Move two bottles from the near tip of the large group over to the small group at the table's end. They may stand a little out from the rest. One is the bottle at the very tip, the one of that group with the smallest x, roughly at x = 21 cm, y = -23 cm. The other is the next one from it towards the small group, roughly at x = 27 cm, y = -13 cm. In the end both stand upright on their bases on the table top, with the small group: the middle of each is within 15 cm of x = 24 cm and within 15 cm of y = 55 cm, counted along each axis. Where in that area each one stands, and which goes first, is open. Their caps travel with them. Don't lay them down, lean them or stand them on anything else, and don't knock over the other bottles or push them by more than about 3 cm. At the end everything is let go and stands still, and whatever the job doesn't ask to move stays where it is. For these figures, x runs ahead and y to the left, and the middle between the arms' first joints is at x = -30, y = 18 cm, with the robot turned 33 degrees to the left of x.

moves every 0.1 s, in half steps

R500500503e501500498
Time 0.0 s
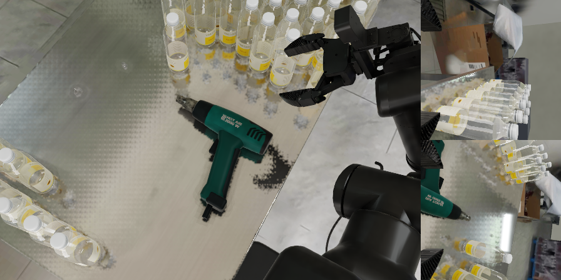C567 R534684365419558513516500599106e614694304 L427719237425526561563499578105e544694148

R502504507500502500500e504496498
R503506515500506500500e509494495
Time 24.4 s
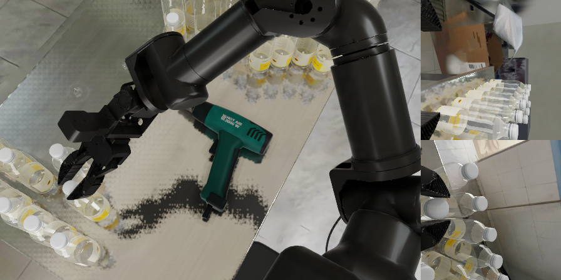C567 R426695304435558451440501580032e537608346 L427719237425526561563499578105e544694148

R495492503
R496492502
R496500502
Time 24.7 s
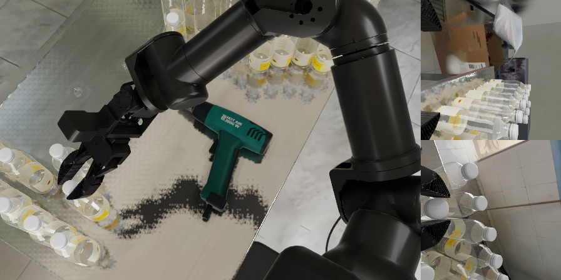C567 R426695304435558451440501580032e537608346 L427719237425526561563499578105e544694148

R496506502
R496514502
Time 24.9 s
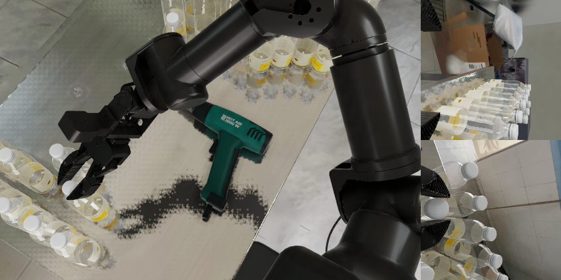C567 R425695304435558451440500580032e537608346 L427719237425526561563499578105e544694148

R497516503
R499514502
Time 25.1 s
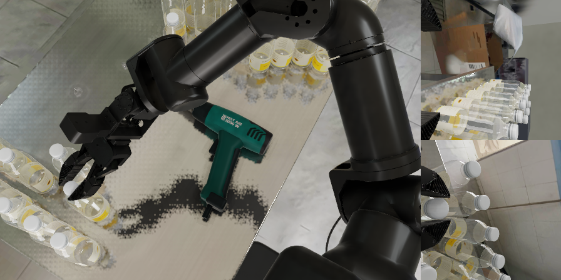C567 R425697304435558451440500580032e536609347 L427719237425526561563499578105e544694148

R497512500
R496508502
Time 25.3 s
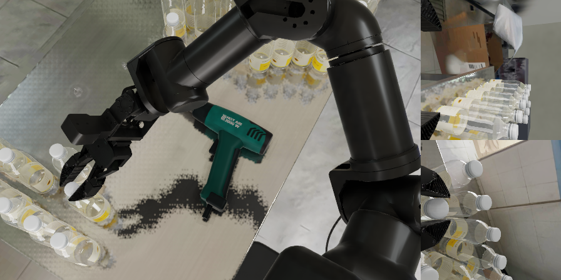C567 R425698304435558451440501580032e536610347 L427719237425526561563499578105e544694148

R496506502
R499506502500500500527
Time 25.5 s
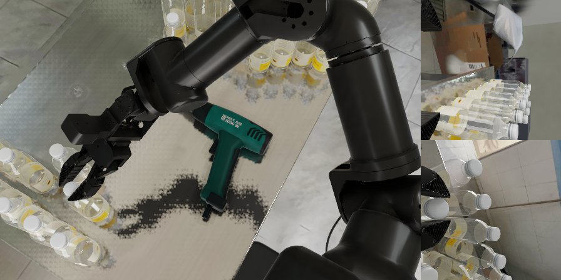C567 R425698304434557451440500580034e535611347 L427719237425526561563499578105e544694148

R499506502500500500527
R502506501500500500522
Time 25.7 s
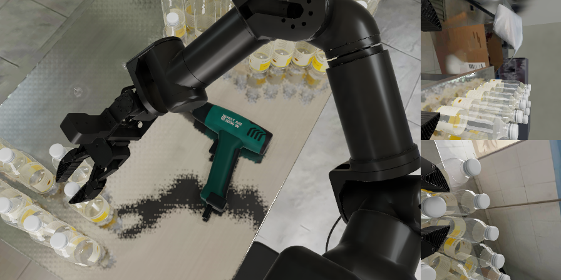C567 R424698304434557451440500580052e535611347 L427719237425526561563499578105e544694148

R504508501501500498509
R504508501
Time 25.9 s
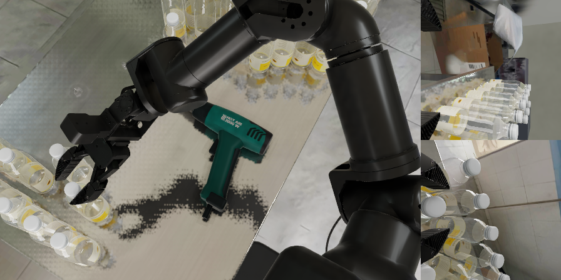C567 R424698304434556451440500580057e535611347 L427719237425526561563499578105e544694148

R504508501
R504508501
R504508501
R512498507
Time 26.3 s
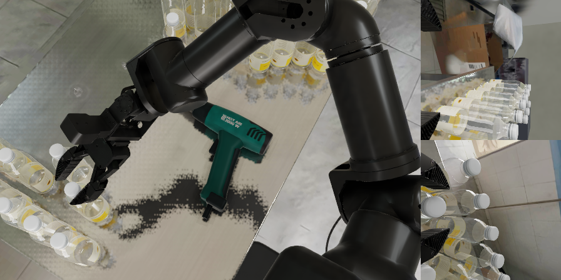C567 R425698304434557451440500580057e536610347 L427719237425526561563499578105e544694148

R520486514
R526468521
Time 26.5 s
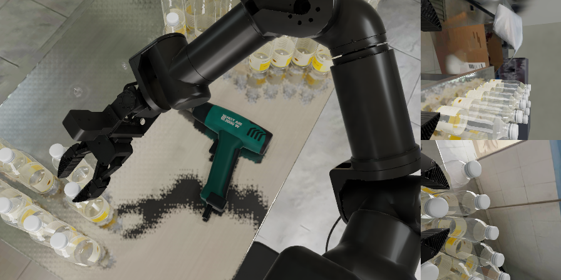C567 R426696305434557451440500580057e537610347 L427719237425526561563499578105e544694148

R532458524
R534454525
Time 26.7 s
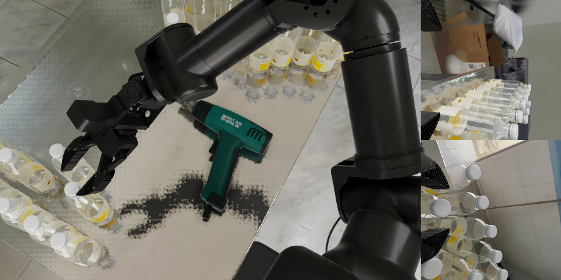C567 R430691308434557451440500580057e543606348 L427719237425526561563499578105e544694148

R534456525
R526466521
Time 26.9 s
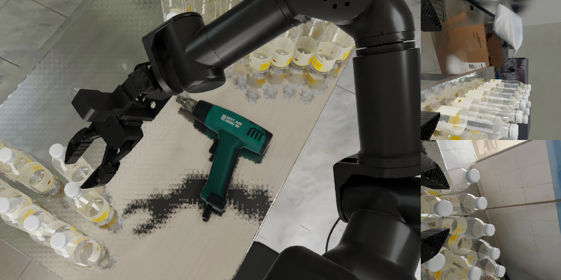C567 R432687309434557451440500580057e547605348 L427719237425526561563499578105e544694148

R520474516
R514488508
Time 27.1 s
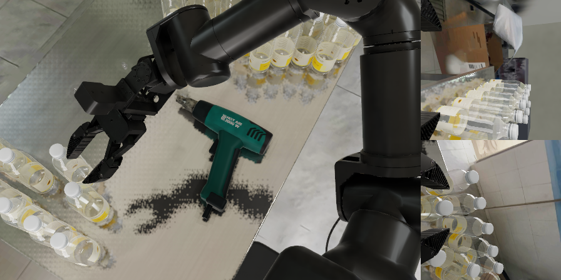C567 R434684311434557451440500580057e550603349 L427719237425526561563499578105e544694148

R507498503
R504506501
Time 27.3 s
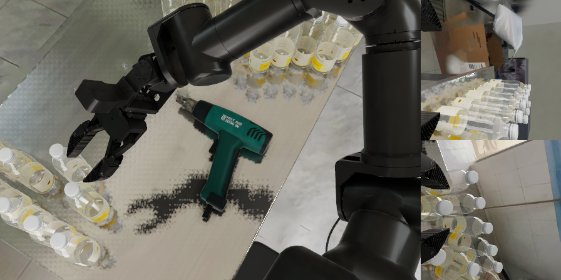C567 R434683311434557451440500580057e551603349 L427719237425526561563499578105e544694148

R504506501
R504506501
R504506501
R504506501
R504506501
R503504500
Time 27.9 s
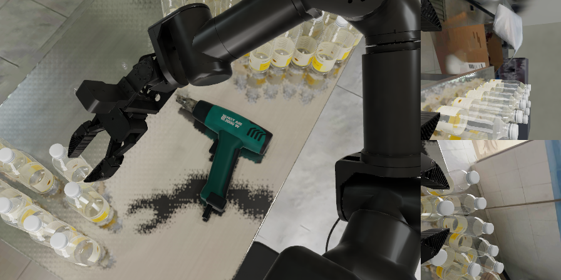C567 R435684311434557451440500580057e551603349 L427719237425526561563499578105e544694148

hold
hold
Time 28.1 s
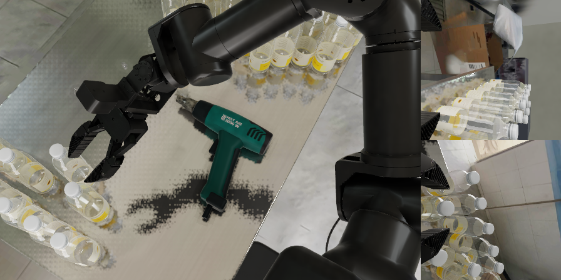C567 R435684311434557451440500580057e551603349 L427719237425526561563499578105e544694148

hold
hold
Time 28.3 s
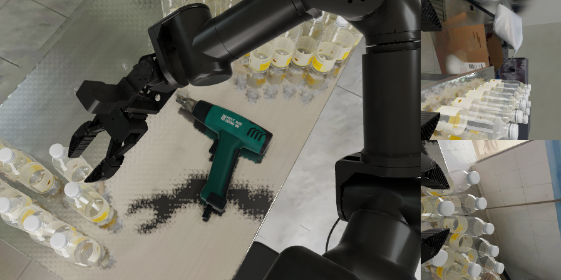C567 R435684311434557451440500580057e551603349 L427719237425526561563499578105e544694148

hold
hold
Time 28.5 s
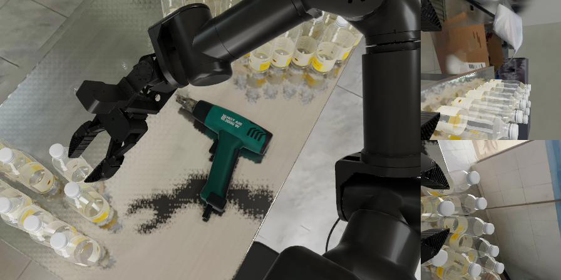C567 R435684311434557451440500580057e551603349 L427719237425526561563499578105e544694148

hold
hold
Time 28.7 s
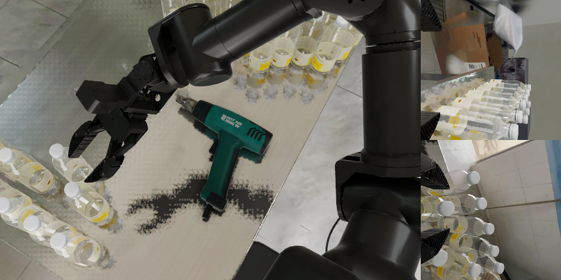C567 R435684311434557451440500580057e551603349 L427719237425526561563499578105e544694148

hold
hold
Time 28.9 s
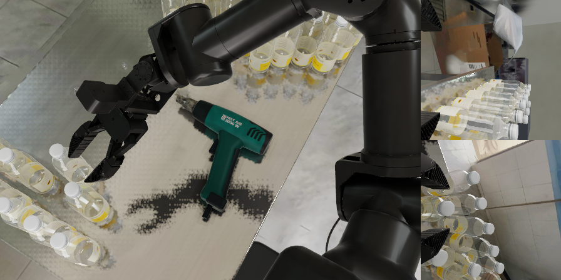C567 R435684311434557451440500580057e551603349 L427719237425526561563499578105e544694148

hold
hold
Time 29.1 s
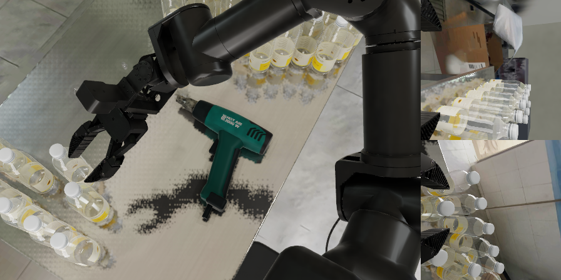C567 R435684311434557451440500580057e551603349 L427719237425526561563499578105e544694148

done
